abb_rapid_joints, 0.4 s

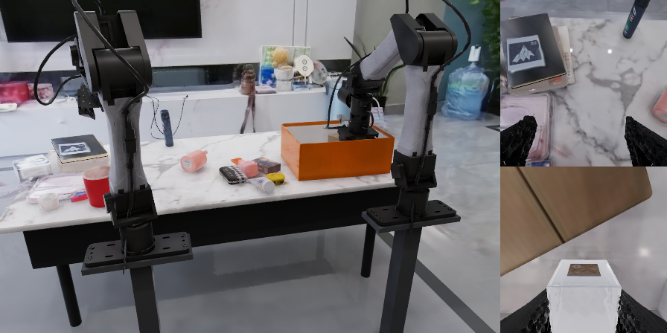R joints 1 92 56 -47 2 4, 290 -311 38, 10 -3 -99, -6 -100 3, 43. L joints 15 74 62 -34 10 10, 364 377 202, 70 0 -71, 0 -100 1, 79. Camera -694 234 456, 90 -20 -38, -22 -97 -1
T_ROB_R: MoveAbsJ [0.8,92.5,56.0,-47.0,1.7,3.7], vmax, fine, tool0;
T_ROB_R: g_MoveTo 43.2;
T_ROB_L: MoveAbsJ [15.0,74.2,62.2,-33.7,10.5,10.1], vmax, fine, tool0;
T_ROB_L: g_MoveTo 79.2;

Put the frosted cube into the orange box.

T_ROB_R: MoveAbsJ [0.6,92.7,55.3,-42.4,0.5,2.7], vmax, fine, tool0;
T_ROB_R: g_MoveTo 0.0;
T_ROB_L: g_MoveTo 79.4;
